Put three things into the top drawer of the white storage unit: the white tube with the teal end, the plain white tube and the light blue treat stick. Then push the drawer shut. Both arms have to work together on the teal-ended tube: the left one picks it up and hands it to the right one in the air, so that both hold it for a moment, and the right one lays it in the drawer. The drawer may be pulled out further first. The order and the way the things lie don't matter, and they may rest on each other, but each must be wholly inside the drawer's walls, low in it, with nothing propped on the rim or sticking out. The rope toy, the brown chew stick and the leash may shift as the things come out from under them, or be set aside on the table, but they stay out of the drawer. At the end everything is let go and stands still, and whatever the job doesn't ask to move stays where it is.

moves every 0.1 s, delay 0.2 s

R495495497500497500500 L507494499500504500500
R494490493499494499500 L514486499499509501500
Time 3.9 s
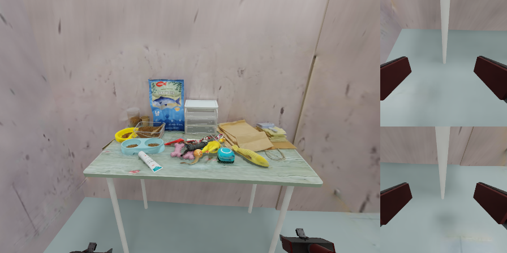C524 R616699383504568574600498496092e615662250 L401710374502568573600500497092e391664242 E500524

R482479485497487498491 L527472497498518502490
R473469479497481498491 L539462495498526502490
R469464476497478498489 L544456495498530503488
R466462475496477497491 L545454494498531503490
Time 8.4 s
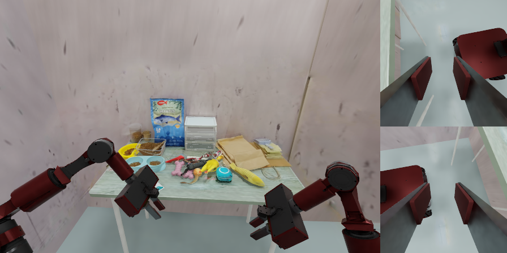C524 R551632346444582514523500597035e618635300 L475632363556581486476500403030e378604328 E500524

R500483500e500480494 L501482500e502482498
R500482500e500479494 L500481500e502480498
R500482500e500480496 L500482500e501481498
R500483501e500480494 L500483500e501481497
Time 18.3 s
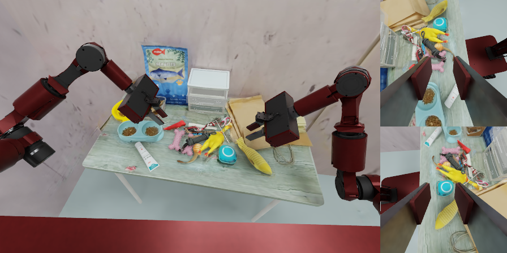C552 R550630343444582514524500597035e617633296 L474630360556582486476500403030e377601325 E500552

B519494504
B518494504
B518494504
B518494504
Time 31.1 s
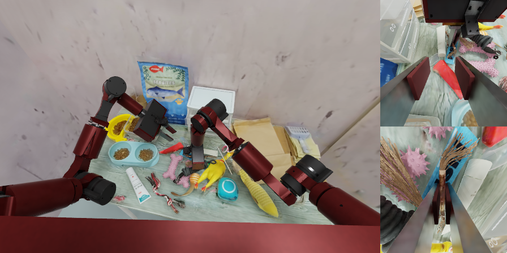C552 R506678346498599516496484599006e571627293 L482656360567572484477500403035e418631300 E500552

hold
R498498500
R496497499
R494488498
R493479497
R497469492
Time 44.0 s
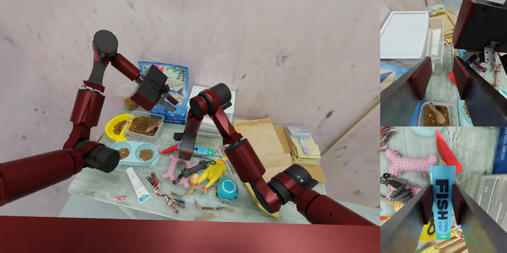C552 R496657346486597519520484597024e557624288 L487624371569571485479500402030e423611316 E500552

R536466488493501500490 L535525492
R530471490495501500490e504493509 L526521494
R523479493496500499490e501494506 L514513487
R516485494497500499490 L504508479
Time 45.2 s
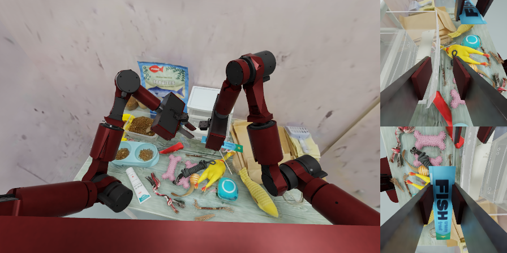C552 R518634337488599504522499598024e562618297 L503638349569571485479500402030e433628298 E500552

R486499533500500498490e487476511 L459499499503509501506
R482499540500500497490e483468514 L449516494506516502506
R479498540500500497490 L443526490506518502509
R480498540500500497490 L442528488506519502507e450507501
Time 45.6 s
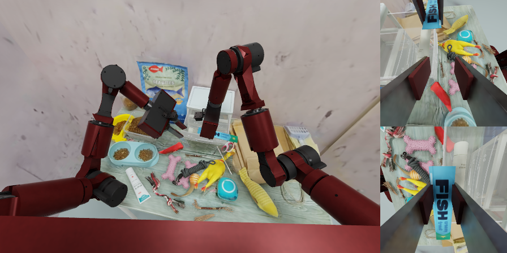C552 R514634349490599503523500597024e560611301 L491637348567572481469504405035e426628300 E500552

R487497527 L442529483505518502505e451508496
R493497515500500499490 L442529479505518502500
R497499507 L444529474505517502500
L446527470505515502500
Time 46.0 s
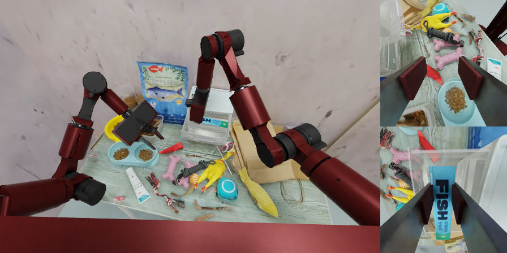C552 R509633363493600503523499597024e556598307 L470647344560575471447510416044e409631300 E500552

L448526469504515502500
Re493499495 L450526471504515502500
Re492499494 L464518479503510502500
L477512486502506502500
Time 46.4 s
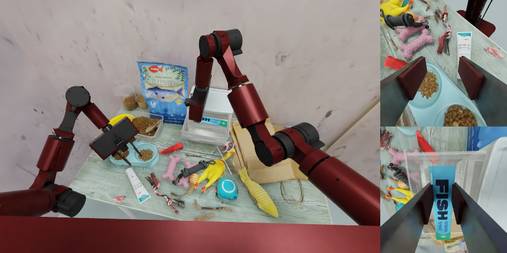C552 R508634364494600502523499597024e554596307 L444660332549579463426515435045e391637292 E500552

L490505494501503500500
L497501498
hold
hold
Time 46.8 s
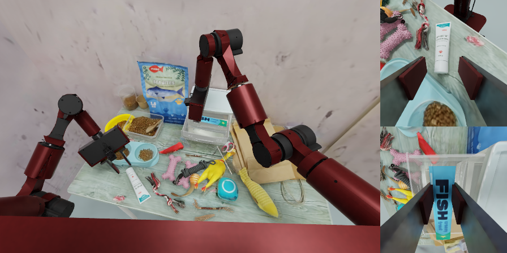C552 R508633364493600502523499597024e552596306 L435664327544581461420516442045e384638288 E500552

hold
hold
R500503501500500499490 L502504500
R500506502499500498490 L503507499
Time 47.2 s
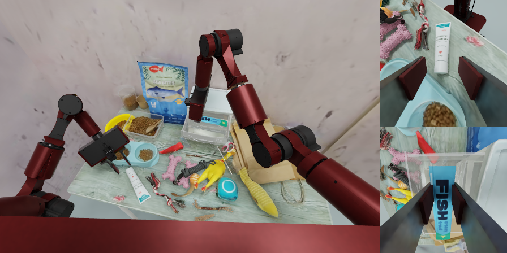C552 R508634364494600502523499597024e552595306 L435664327544581461420516442045e384638288 E500552

R500515506499499496490 L508517497500502501500
R500523509499499494490 L512526495500503501500
R499524504499499496490 L510521494
R497521499 L506513495
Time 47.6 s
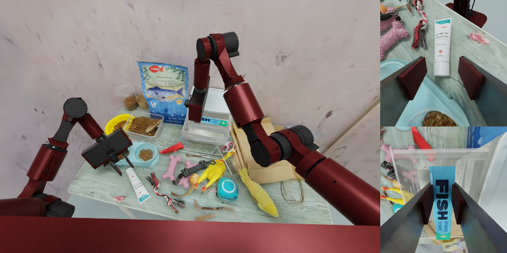C552 R508638367498600502522499597024e550594305 L437670326543581461419516443045e385639286 E500552

R499514495 L505509496
R499508491 L505508495
R498504490500500500514 L503505497500500500493
R498503490500500499512 L500501499500500500493
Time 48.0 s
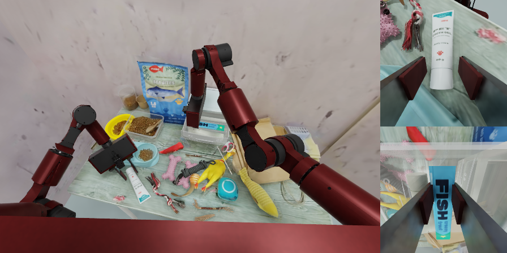C552 R507646366499600501522499598024e546594301 L440675324543581460419515444045e386641284 E500552

R499502494e493502493 L500500500500500500485
L500500500500500500485
R500493499 L500500501500500500485
R500487500 L500500500500500500485
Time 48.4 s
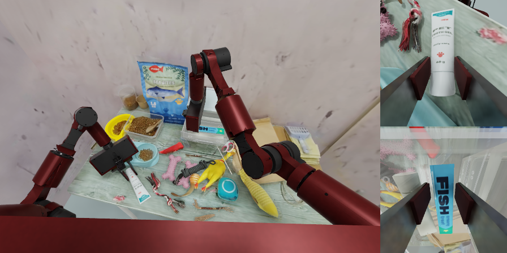C552 R507647363501600501521499598035e544597299 L440676323543581460419515444031e386642283 E500552

R500475500 L500499500500500500485
R499466500 L500499500500500500485
R499472501 L500500500500500500493
R500481501 L500500500500500500493
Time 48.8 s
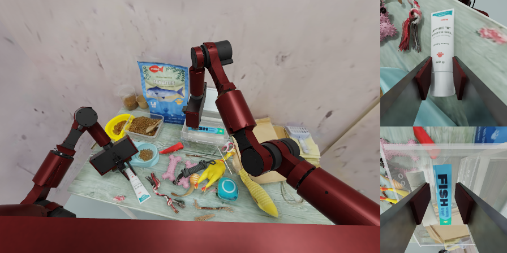C552 R507640363501600501521499598035e543594299 L440676323543581460419515444025e386642283 E500552

R500491500 L500499500500500500493
R499497499
hold
hold
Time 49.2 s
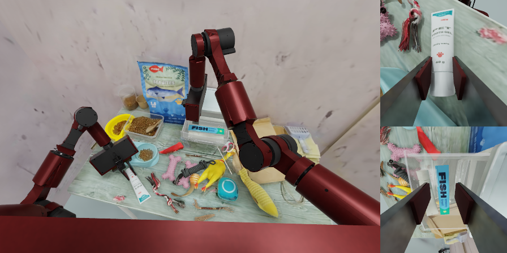C552 R507633363501600501522499598035e541590300 L440676323543581460419515444025e386642283 E500552

hold
Re504502503
hold
R503496500501500503500 L500495500
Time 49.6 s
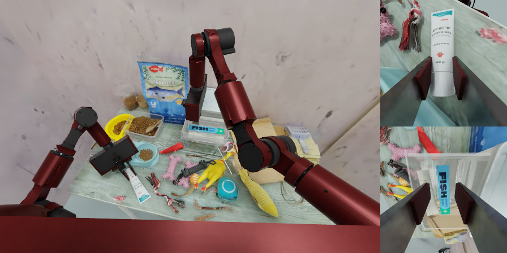C552 R507633363501600501522499598035e541590299 L440676323543581460419515444025e386642283 E500552

R506493499502500506500 L500490500
R512486497505499512508 L502478502
R517480496507499517508 L504467504500498500490
R521478496508499519510 L515461515502492499490
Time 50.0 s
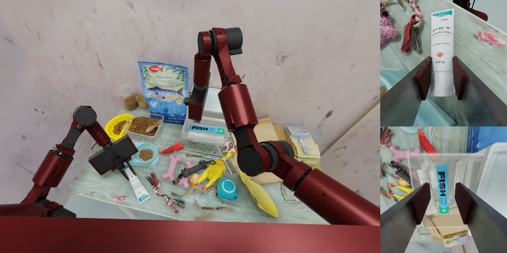C552 R508630363494600504521497598038e540593297 L440674323542581460419515444025e387641284 E500552

R522476496509499520508 L524461525503487498490
R521478496508500519509 L528460532503484498490
R519480497507499517507 L529460535503483498490
R513487498505499511500 L527460538504484498490
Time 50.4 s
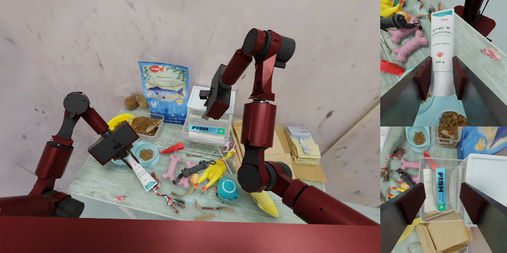C552 R516620361467593517519489598053e542604292 L448658330549581468428517433025e393638290 E500552

R508493499502500506500 L525460539504484498490
R504497499 L525461539503484498490
L525462538503485498490
L529467534503487498490e518481520
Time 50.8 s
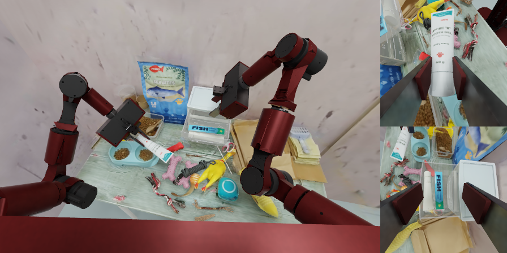C552 R521615360454586522520486597057e544607291 L459642346557581485447522418025e403632299 E500552

L533473529502488498490e519483516
L538480522502490499490
L542485517502491499490
L546492512502493499490
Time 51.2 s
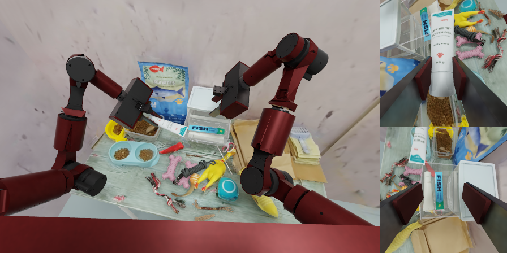C552 R521614360453586522520486597057e544607291 L472629359560580499465526410025e412625306 E500552

L549497508501494499490
L548499506501494499490
L547499505501495499490
Re504503501 L534499503501497500490
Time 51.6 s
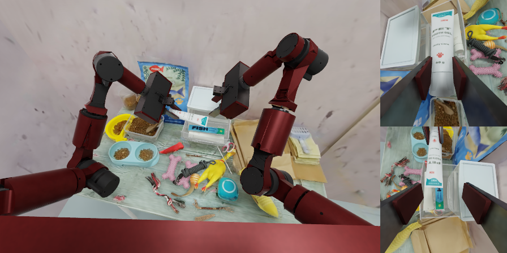C552 R521614360453586522520486597057e544607291 L492626364561579508476528407025e424623307 E500552

Re504503501 L521498502501498500490
L510499501
L502500500
hold
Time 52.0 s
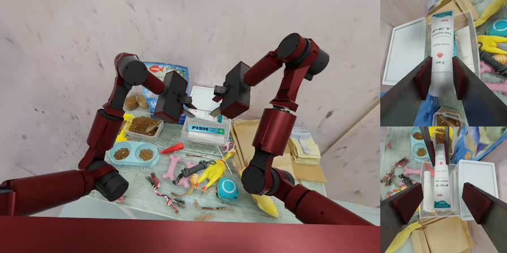C552 R522614360453585522520486597057e545608291 L504626365561579512480529407025e432621306 E500552

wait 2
R497506501
R495511502501499500500
R491523503501497500500
R487533504500495499500
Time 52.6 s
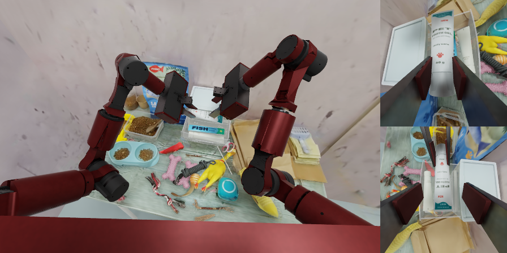C552 R521615360453585522520486597057e545608291 L504626365561579512480529406025e432621306 E500552

R487529504500497499500
R489521504
R493511502500500500493
R498504500500500500493
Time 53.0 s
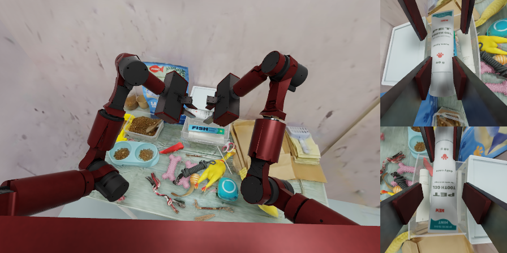C552 R516627362453586521516485598057e545613287 L504626365561579512480529406025e432621306 E500552

R500501500500500500487
R500500500500500500487
R500499500500500500487
R500499500500500500487
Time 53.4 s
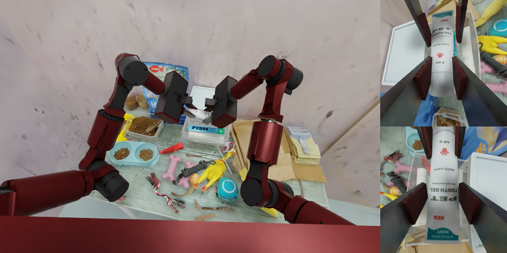C552 R516630363453586521516485598043e545614286 L504626365561579512480529406025e432621306 E500552

R500500500500500500487
R500500500500500500487
R499499500500500500493
R499500500500500500493
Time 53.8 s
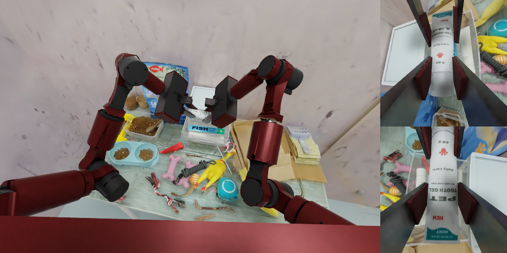C552 R516630363453586521516485598038e545614286 L504626365561579512480529406025e432621306 E500552

R500500500500500500493
hold
L500500500500500500522
L500500500500500500522
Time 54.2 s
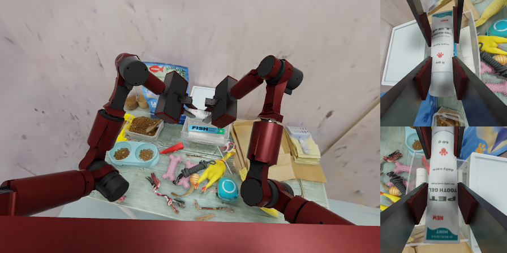C552 R516630363453586521516485598038e545614286 L504626365561579512480529406025e432621306 E500552

L500499500500500500507
hold
hold
hold
